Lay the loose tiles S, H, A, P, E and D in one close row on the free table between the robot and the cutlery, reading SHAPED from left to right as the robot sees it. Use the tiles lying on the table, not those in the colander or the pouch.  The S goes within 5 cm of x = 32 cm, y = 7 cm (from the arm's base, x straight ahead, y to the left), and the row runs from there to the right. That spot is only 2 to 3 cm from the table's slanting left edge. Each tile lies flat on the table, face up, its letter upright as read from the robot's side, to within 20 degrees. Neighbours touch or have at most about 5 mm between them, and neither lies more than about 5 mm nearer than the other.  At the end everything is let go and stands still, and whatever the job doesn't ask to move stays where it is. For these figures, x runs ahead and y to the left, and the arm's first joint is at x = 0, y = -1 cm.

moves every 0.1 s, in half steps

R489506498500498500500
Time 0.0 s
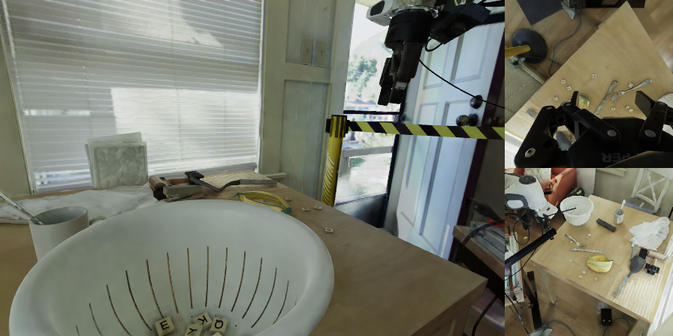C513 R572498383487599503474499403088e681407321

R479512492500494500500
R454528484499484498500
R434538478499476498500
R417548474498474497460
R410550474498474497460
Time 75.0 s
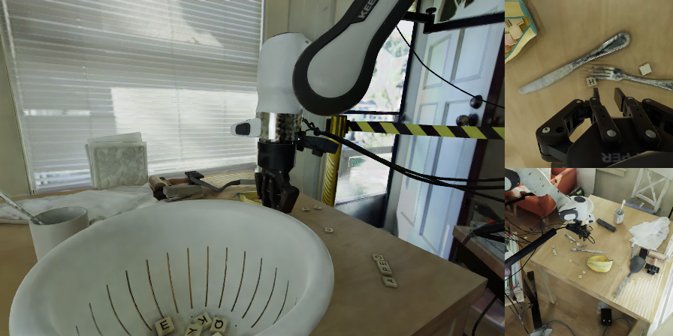C513 R512558367498600500542501409030e599418340

R470546519498470494500
R476544518500472496500
R479544516500472496500
R484544515500472496500
R484544512500470496500
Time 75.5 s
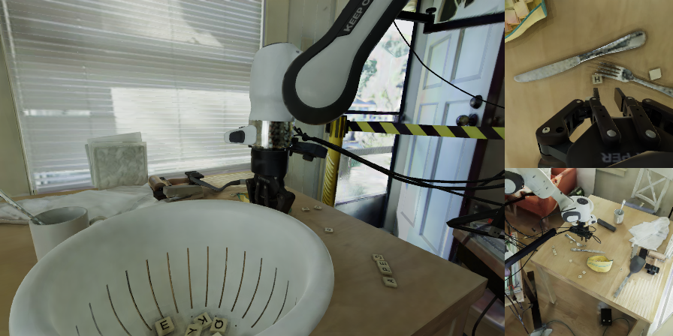C513 R509561368498600499555500417030e596421342

R487546513500472496500
R487546513501472497500
R489542512501478497500
R488536510501486497500
R488530510501490497500
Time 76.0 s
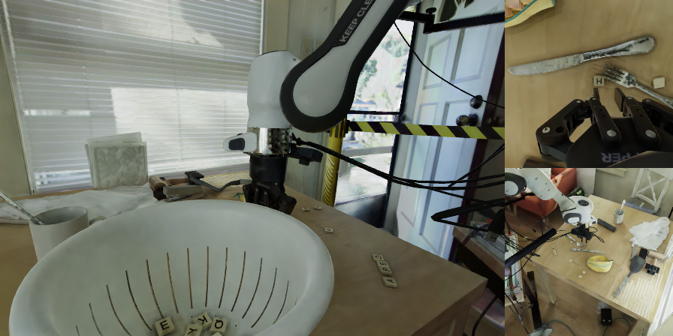C513 R509564369500600499564500423030e595422343

R486528509502492499500
R488526510502494499500
R488526510
R489526509
R489526509
R489526509
R489526509
R489526509
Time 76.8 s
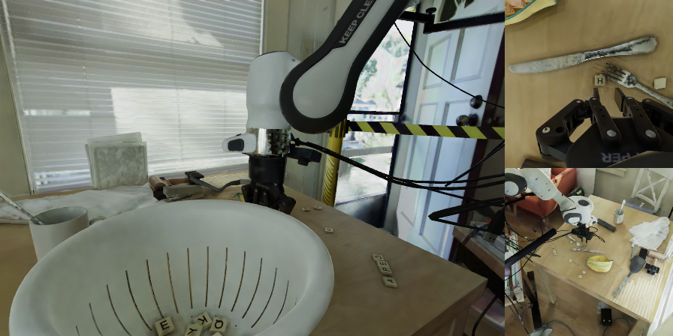C513 R509565369500600500566500424030e594423344

R489526509
R491520508
R493512504
R497504502
hold
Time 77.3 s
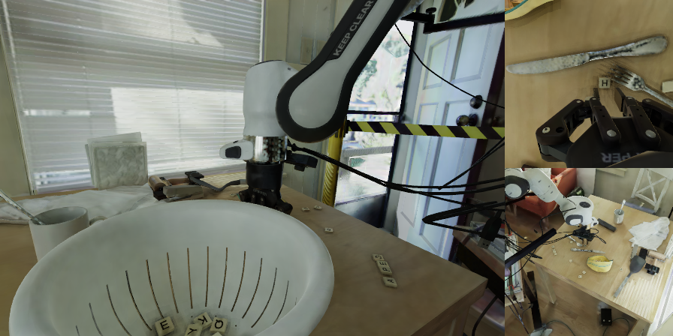C513 R508568370500600500566500425030e592425345

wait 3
R500502500
R500506500
R500508500
R500512500
R500514500
R500514500
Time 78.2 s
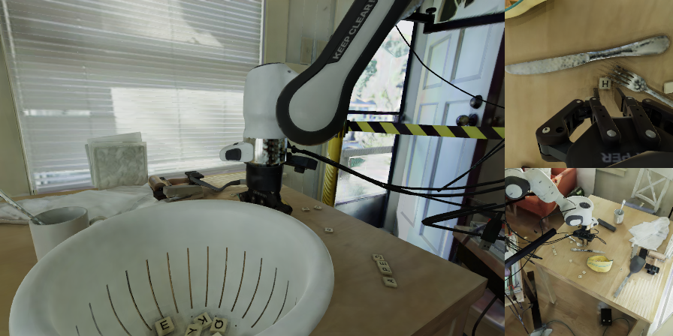C513 R508569370500600500566500425030e592426345

R500514500
R501512502
R499510503
R500508504
R502506503
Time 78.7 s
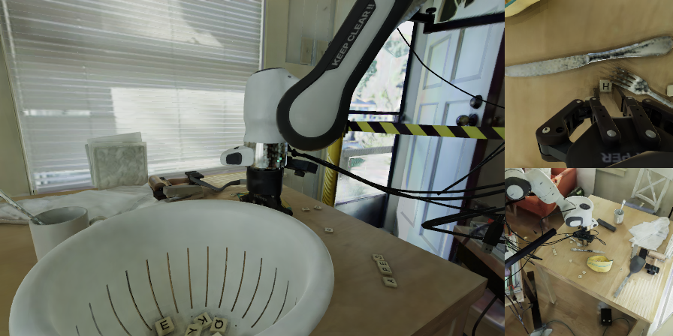C513 R508571370500600500566500425030e591427346

R502504503
hold
hold
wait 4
R502500499498500501470
R502500499498500501470
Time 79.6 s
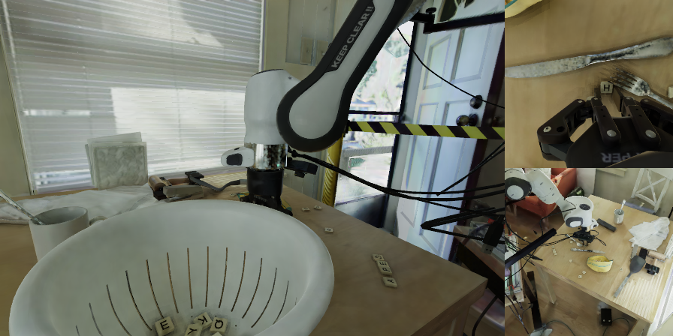C513 R508571371500600500566500425022e591427346

R502500499500500500474
R502500499499500498483
R502500499499500498483
R502500499499500498483
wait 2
R496490493499504498490
R488480489499508498490
R482452476499518498490
R480426465499530498490
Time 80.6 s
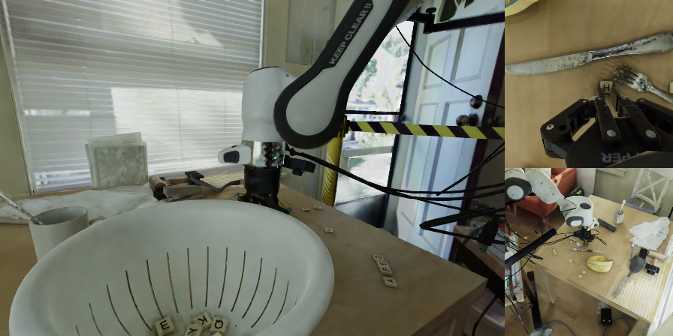C513 R506569370500600500564500423017e591427346

R511424450499534498490
R545430441499534498490
R576444437499532498490
R579460452498524497490
R590470455499524498490
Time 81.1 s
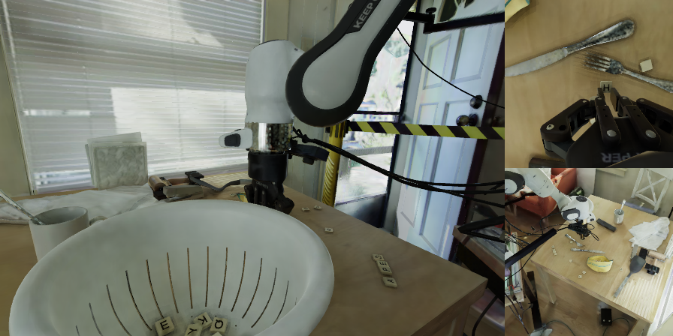C513 R510561361500600500552499415017e597420341

R595476456500526500490
R604480451501530502490
R590480455499526503490
R592478454499526503490
R596478453499528503490
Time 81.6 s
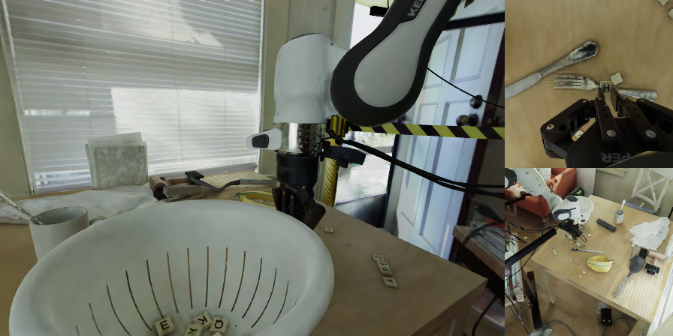C513 R523561354501600500541499409017e604414338

R603480449499530503490
R585480458499524503490
R586482457499526503490
R590484455499532503490
R581486460499530503490
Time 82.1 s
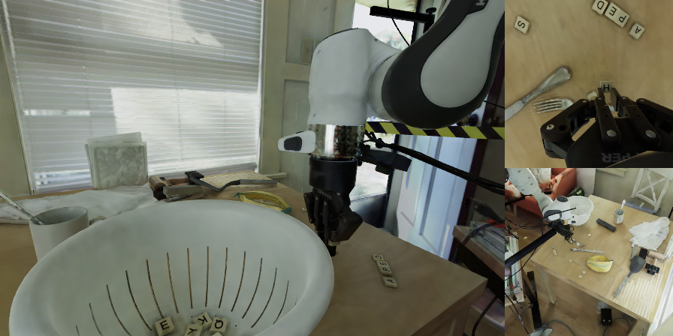C513 R535561348502600500530499405017e610410335

R585490458499534503490
R583494459500538504490
R580500461500542504490
R574504463500544504490
R563506469499544503490
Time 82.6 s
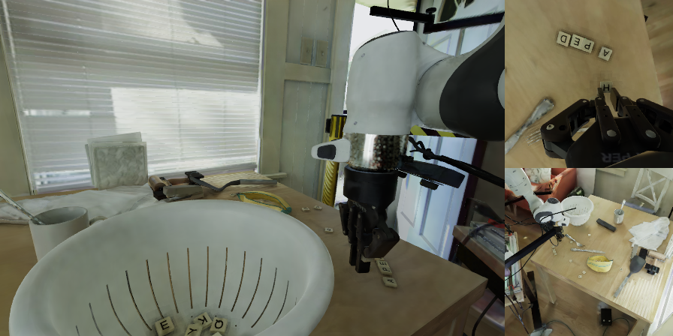C513 R547564341501600500511500401017e615407333

R553508476499544503490
R542508480499544503490
R534508483499546503490
R527510487499542503490
R524512489499536503490
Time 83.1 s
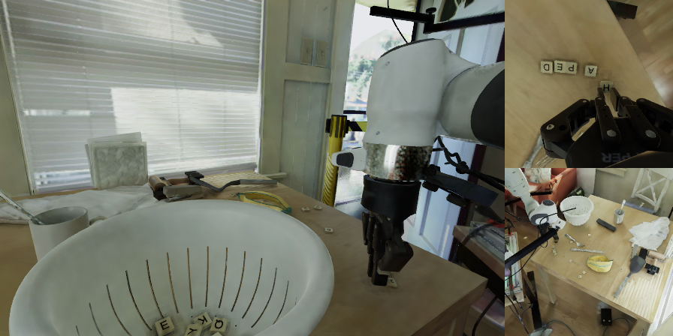C513 R554567337501600500485500401017e615407331

R521514492499526503490
R519514493501518502490
R519514493500512500490
R517514494500510500490
R517512494500510500490
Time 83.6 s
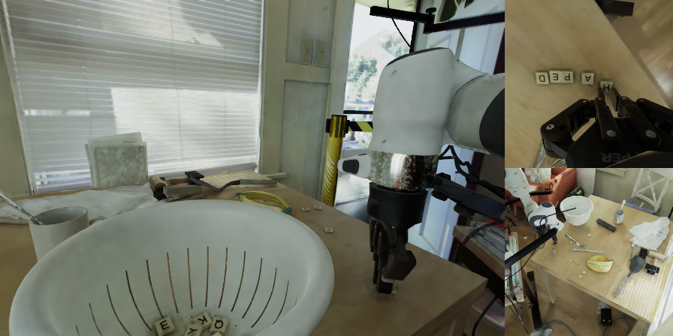C513 R555569336500600500479500402017e613408331

R516510492501508502490
R515506490501508502490
R515504490501508502490
R515502493500508500490
R512502497500508500490
